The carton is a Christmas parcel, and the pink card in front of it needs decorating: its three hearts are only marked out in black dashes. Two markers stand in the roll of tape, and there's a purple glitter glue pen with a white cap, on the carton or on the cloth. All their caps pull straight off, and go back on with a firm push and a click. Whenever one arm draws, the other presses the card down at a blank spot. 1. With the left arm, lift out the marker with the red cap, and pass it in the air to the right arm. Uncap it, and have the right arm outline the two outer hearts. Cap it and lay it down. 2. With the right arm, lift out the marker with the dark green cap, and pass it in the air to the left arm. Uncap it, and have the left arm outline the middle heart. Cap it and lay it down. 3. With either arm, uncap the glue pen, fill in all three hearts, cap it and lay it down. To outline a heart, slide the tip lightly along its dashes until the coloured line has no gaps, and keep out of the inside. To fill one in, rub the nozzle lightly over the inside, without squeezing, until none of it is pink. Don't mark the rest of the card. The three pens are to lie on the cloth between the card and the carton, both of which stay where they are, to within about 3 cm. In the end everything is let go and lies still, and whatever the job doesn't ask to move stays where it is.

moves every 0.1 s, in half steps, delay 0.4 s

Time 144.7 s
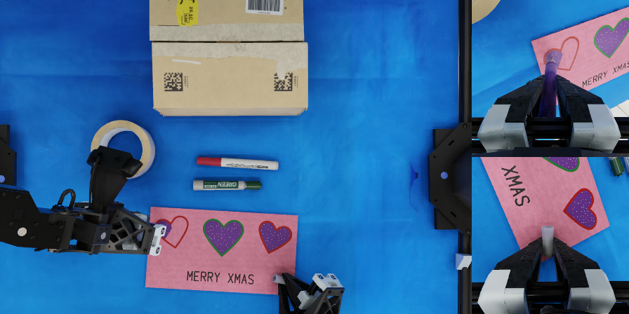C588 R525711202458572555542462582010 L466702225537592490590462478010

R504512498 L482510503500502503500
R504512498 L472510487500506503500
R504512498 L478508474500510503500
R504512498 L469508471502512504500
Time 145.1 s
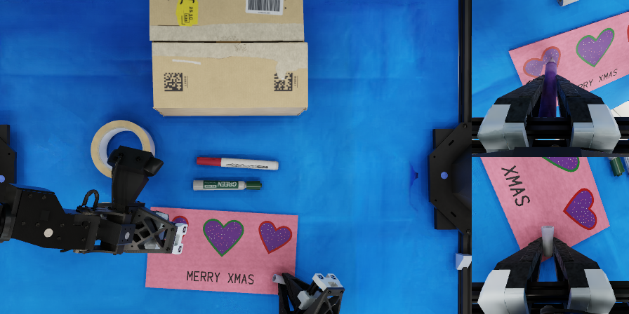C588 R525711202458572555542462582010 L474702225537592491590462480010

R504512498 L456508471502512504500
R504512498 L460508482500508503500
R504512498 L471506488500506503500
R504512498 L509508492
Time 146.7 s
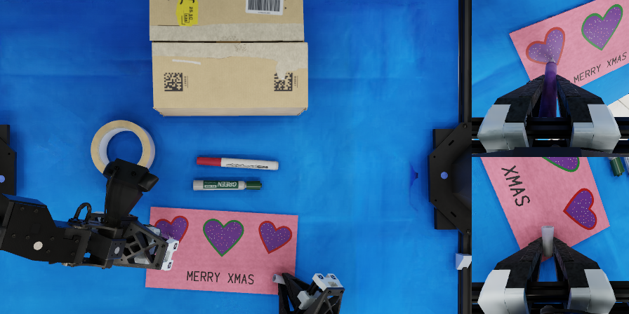C588 R525711202458572555542462582010 L470702219537592488589462474011

R504512498 L505490481
R504512498 L505492488
R504512498 L503494490
R504512498 L505496491
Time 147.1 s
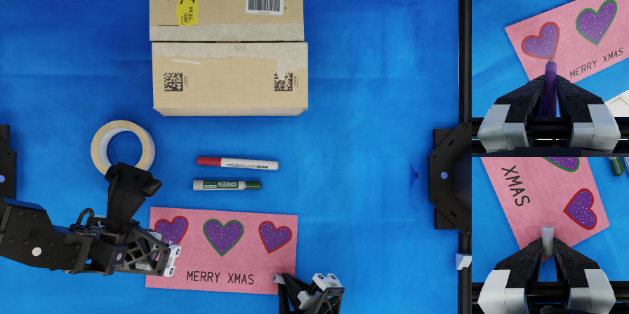C588 R525711202458572555542462582010 L471698218535593489589464472011

R503512500 L503496490
R504512498 L504496493
R504512498 L501498496
R504512498
R504512498
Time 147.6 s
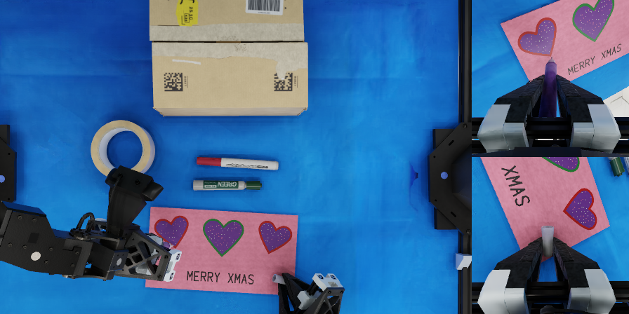C588 R525711202458572555542462582010 L471698217535593489588463471011

R504512498
R504512498
R504512498
R504508498 L500494500
R504504498 L500484500
R503492500 L502462501
R499478502500500500490 L506444502
R487458510499500507490 L514426514497494495500
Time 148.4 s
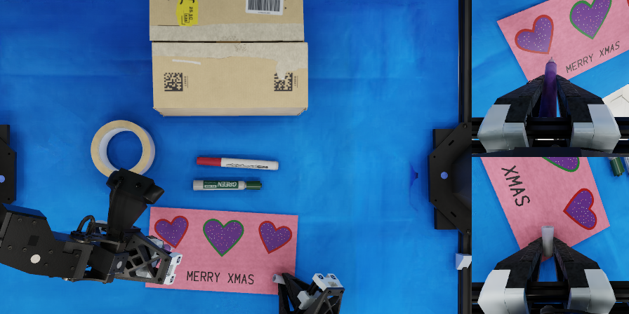C588 R525711202458572555542462582010 L472697216535593488588463471011

R472442518498500514490 L521418525496490492500
R448426534498498527490 L534414547496484486500
R432426553499498536490 L541414563495480481500
R428432557499496538490 L540424568495478481500
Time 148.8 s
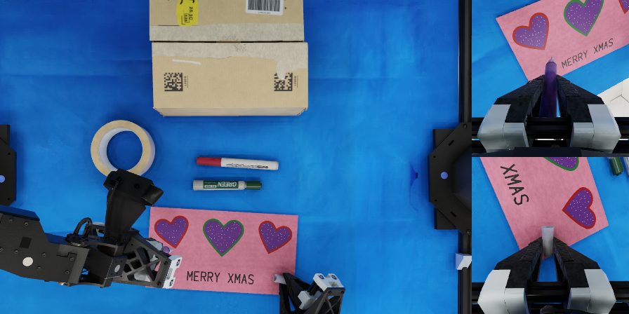C588 R526710203458572555542461582010 L472691216535593488588463471011

R431438554499494538490 L537430568497478482500
R440444546499494533490 L531442560497482485500
R436436551498492537490 L530436567497480482500
R430428559496488541490 L529426577497478479500
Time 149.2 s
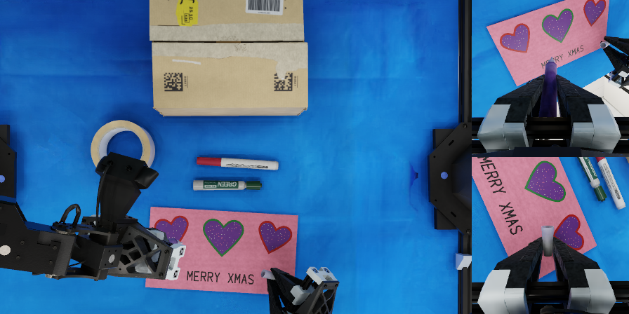C588 R518701208448566555546468583010 L477677222544589489587455479011

R430422564497484544490 L525426576498478480500
R432420568497482544490 L520432569498480480500
R443420562498478540490 L513452550499486486500
R451424555498474537490 L509466536501490490500
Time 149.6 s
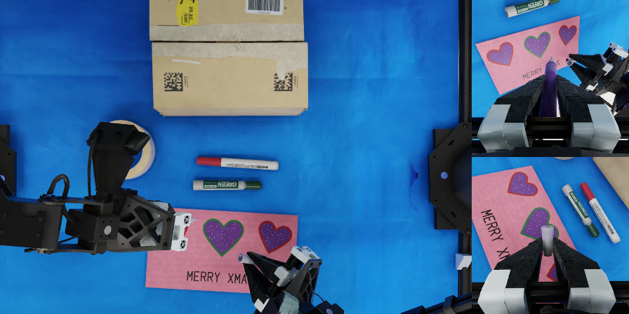C588 R507693216434554552549479585010 L483667233553584493584446490011

R472444536501480524490 L508478522501494493500
R480452533502478520490 L505486512
R483452533500474521490 L504492511
R489452541499470520490 L504494508
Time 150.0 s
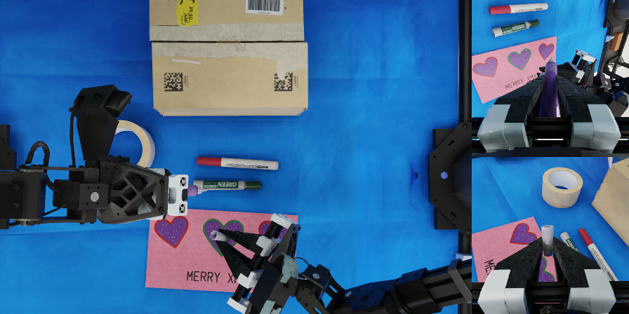C588 R496682227418538543544493590010 L486657243561579498579439499011

R497458547500472516490 L504494508
R511472540501470508490 L506498508
R519482534502470501490 L508500509
R528494532504472495490 L512508505
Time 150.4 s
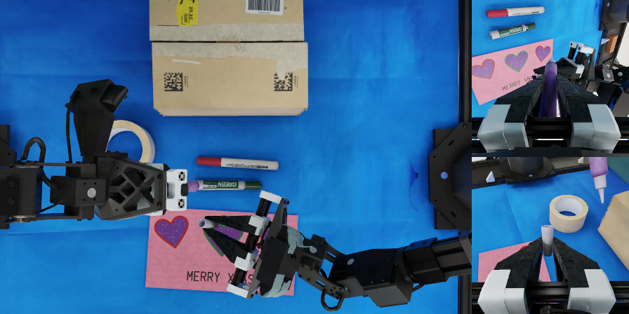C588 R491676232409527531532500595010 L486656244562578499578438499011

R534502531504476493490 L515516504
R529504524505482494490 L513518503
R526506519505488494490 L513518503
R523506517502492494490 L512516502
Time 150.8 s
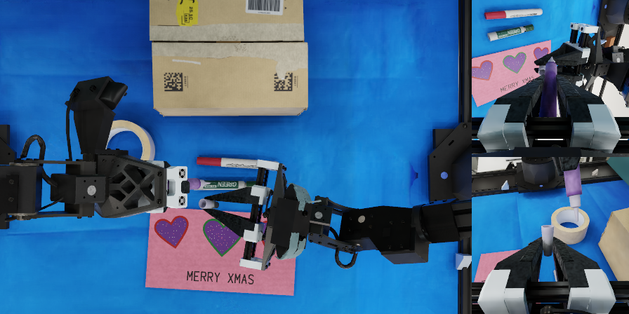C588 R492672239404524515516503599010 L487655244563577500577437500011

R521506512502494494490 L509514502
R518504515501496496490 L509512502
R517506514501496496490 L509510502
R517504514501496496490 L509512502
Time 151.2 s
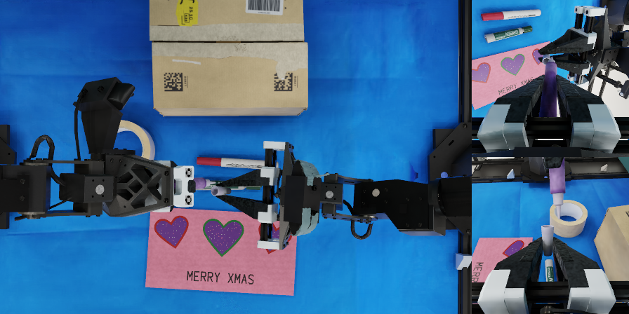C588 R497674243404528505506501600010 L488657245564577500577436500011

R517506514 L507512501
R514502514503498497490 L506512502
R509500511 L506508502
R506498508 L503508503
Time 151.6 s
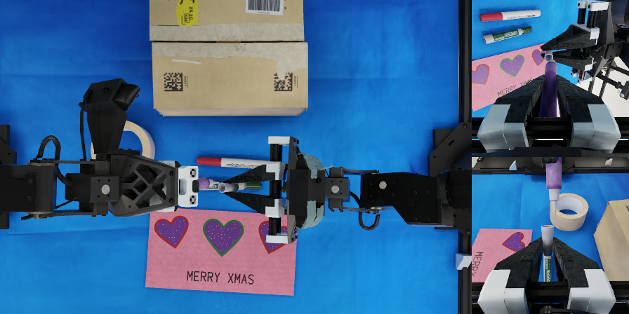C588 R499675244405531502502500600010 L489658244564577500577436500011

R505498507 L503506503
R504496508 L503506503
R503496505 L502508501
R503496505 L502504501
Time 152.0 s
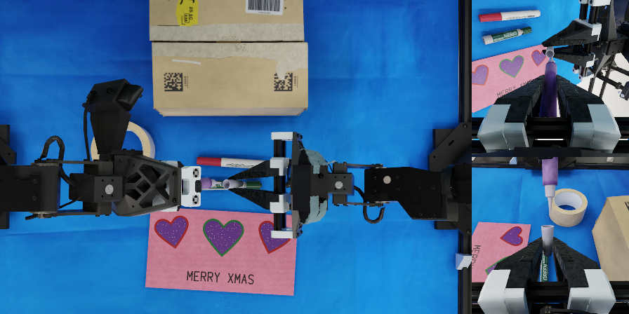C588 R501676245406533501500499600010 L490659244564577500577436500011

R503498505
R502498504
hold
hold
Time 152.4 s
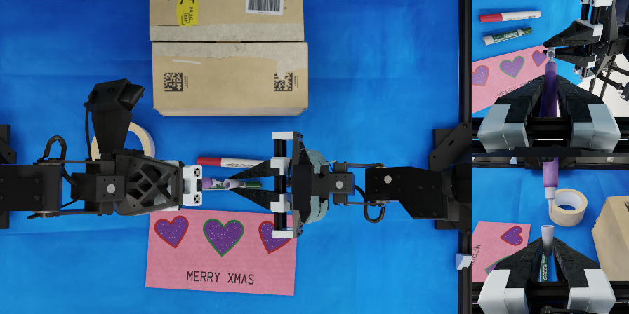C588 R501676246406533501500499600010 L490659245563577500577437500011

hold
hold
L504506501
L508512499
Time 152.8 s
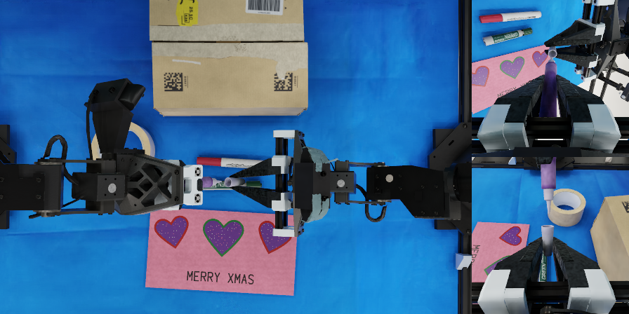C588 R502676246406533501501499600010 L490660245563577500577437500011

L511512499
L511510499
L511510499
L511510499
L511510499
L511510499
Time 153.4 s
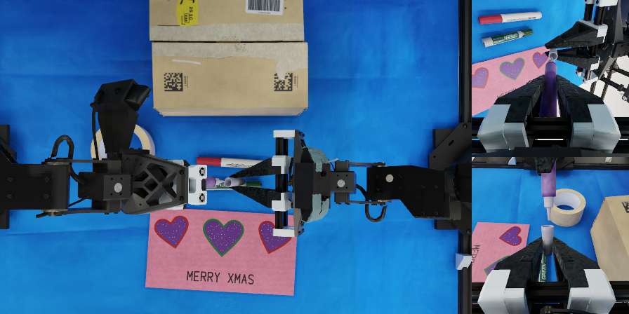C588 R502676246406533501501499600010 L492661245563578500578437500011

L513512498
L514514499
L515514497
L513512498
